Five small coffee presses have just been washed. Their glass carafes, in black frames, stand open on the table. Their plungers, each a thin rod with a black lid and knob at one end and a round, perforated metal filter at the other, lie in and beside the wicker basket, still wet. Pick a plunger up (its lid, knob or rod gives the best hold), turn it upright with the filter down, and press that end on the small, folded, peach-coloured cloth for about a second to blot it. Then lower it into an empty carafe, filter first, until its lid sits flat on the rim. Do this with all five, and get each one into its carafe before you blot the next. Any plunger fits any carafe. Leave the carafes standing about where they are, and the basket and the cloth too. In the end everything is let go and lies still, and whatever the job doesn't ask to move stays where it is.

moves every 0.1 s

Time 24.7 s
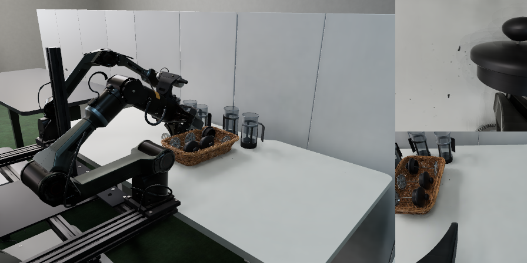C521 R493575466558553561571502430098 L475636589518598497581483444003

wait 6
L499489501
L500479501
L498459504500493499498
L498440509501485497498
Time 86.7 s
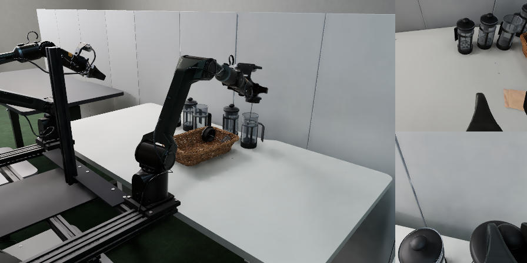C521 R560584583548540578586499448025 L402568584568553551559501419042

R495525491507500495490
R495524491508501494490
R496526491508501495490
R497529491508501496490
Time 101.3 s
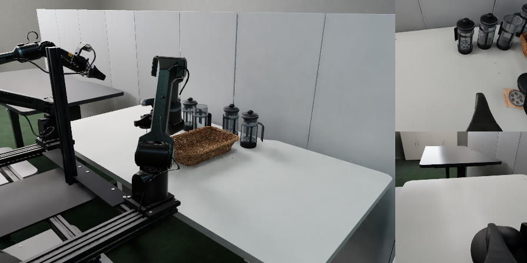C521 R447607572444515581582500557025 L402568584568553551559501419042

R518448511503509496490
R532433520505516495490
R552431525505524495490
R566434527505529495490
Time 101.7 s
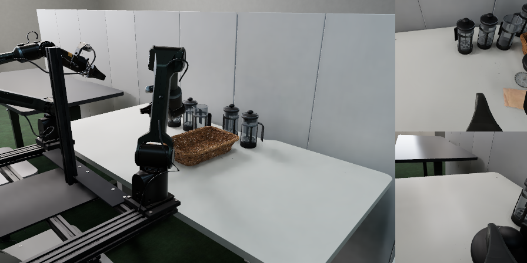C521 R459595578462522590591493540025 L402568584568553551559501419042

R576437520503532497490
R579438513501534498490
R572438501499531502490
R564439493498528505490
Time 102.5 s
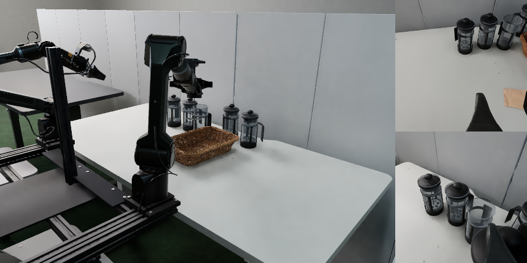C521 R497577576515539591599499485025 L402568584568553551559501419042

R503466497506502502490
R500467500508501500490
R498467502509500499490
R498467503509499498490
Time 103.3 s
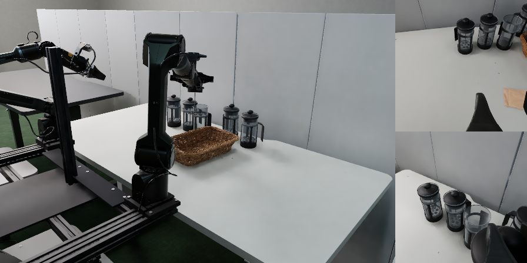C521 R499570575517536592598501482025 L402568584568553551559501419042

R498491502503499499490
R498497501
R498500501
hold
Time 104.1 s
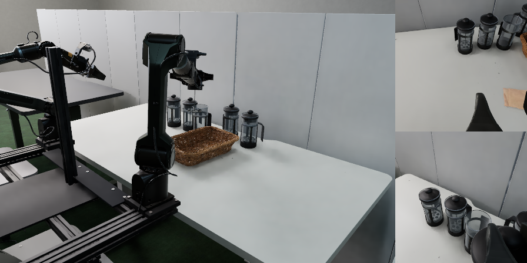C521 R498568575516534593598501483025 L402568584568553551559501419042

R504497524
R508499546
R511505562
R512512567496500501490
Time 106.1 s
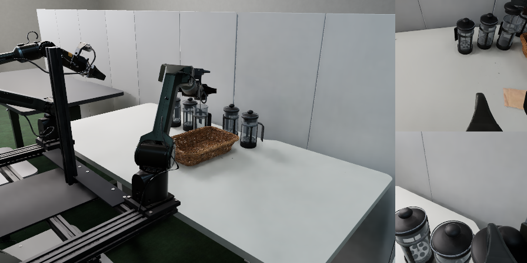C521 R504588614517524596598501482025 L402568584568553551559501419042

R500530488510501498490
R501535492506501499490
R502538495
R503532497
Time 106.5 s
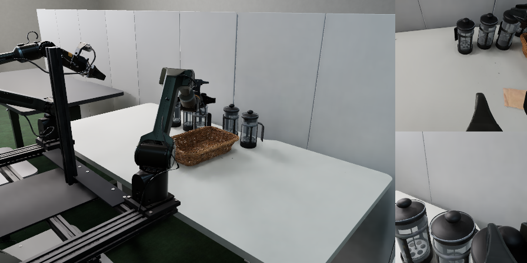C521 R504597612518514597598501482025 L402568584568553551559501419042

R503525497
R503516497
R504511497
R504510497
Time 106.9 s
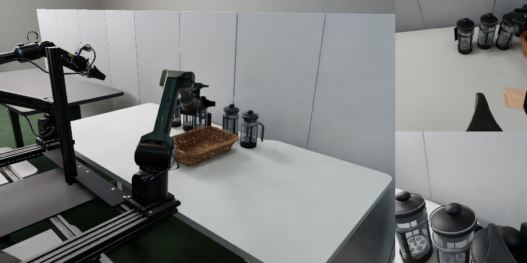C521 R503600612518513598598501482025 L402568584568553551559501419042

R504510497
R504510497
R504510497
R503510497
R502507498
R502504499
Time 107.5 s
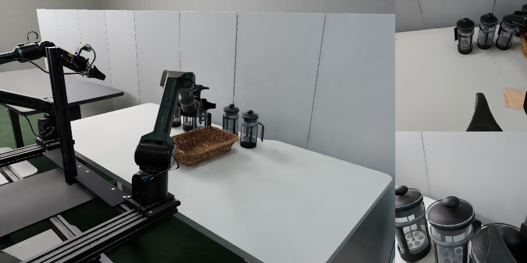C521 R504602611518515597598501481025 L402568584568553551559501419042

hold
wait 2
R500500500500500500518
R500500500500500500518
R500500500500500500514
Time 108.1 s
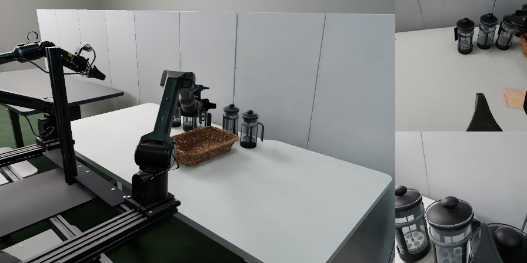C521 R504602611518514597598501481041 L402568584568553551559501419042

hold
hold
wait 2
R498489494
R497478487
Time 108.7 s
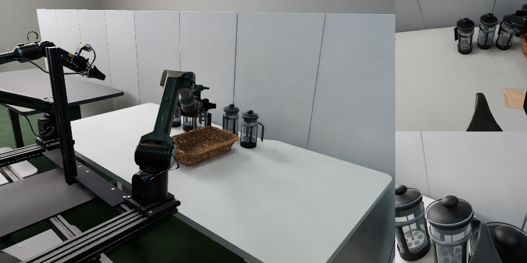C521 R504601610518515597598501481042 L402568584568553551559501419042

R494460469
R491445455500500500500
R488446444499500500500
R487453440
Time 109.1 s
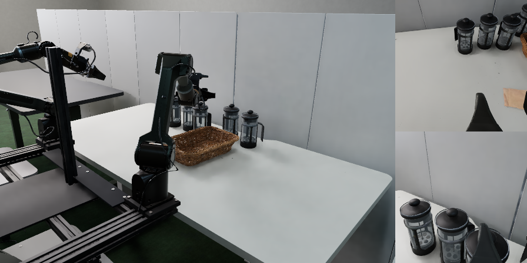C521 R502585595518515597598501481042 L402568584568553551559501419042

R487469447
R488480455498499500500
R491488470
R493491481
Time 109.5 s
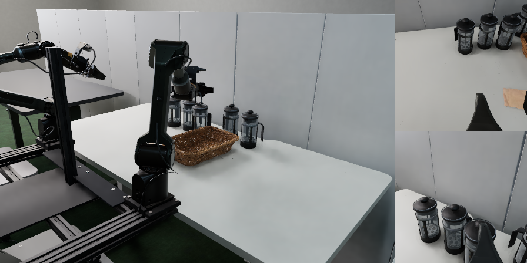C521 R499578582518517597598500482042 L402568584568553551559501419042

R496495490
R496497495
R497498498
R497498499
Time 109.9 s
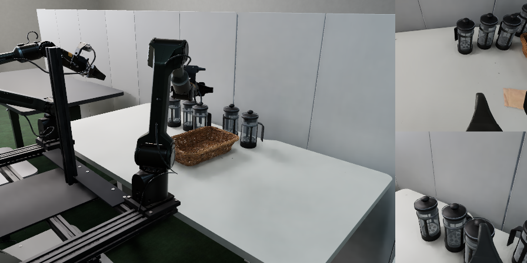C521 R499578580518517597598500482042 L402568584568553551559501419042

R497498499
R497498499
R497499499
R498500499
hold
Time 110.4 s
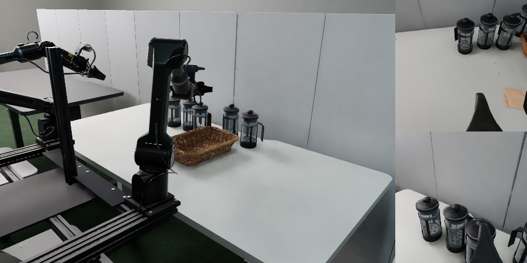C521 R498577580517516597598500482042 L402568584568553551559501419042

hold
hold
hold
hold
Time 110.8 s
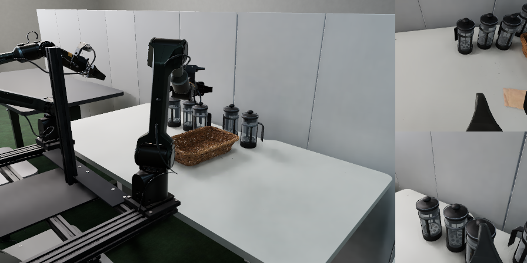C521 R498577579517517597598500482042 L402568584568553551559501419042

hold
hold
hold
hold
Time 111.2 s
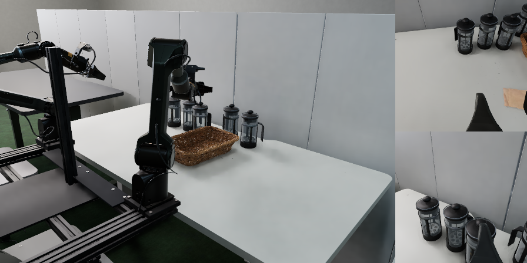C521 R498577579517517597598500482042 L402568584568553551559501419042

hold
hold
hold
hold
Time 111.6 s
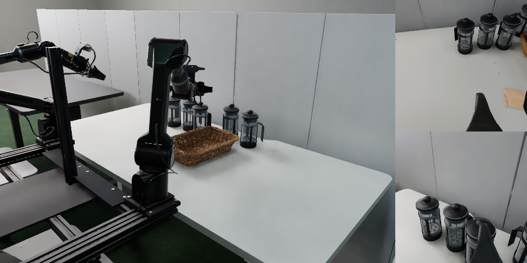C521 R498577579517517597598500482042 L402568584568553551559501419042

done
